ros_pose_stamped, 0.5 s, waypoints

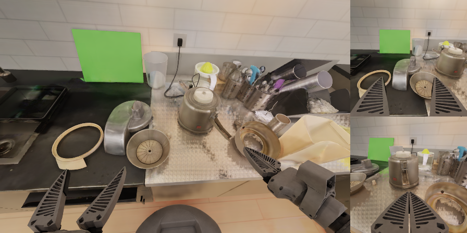R 416 -223 132, 88 29 -38, 32 -95 0, 0. L 335 251 229, 93 -2 -37, -2 -100 2, 119. Camera 230 94 563, 64 -11 -76, -8 -99 7
right_pose: {position: {x: 0.4163, y: -0.2229, z: 0.1320}, orientation: {x: -0.820, y: -0.135, z: -0.549, w: 0.089}}
right_gripper: {position: 0.0000}
left_pose: {position: {x: 0.3351, y: 0.2511, z: 0.2288}, orientation: {x: 0.829, y: -0.003, z: 0.559, w: 0.012}}
left_gripper: {position: 0.1185}

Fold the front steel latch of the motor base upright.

right_pose: {position: {x: 0.4356, y: -0.2128, z: 0.1158}, orientation: {x: -0.814, y: -0.163, z: -0.547, w: 0.110}}
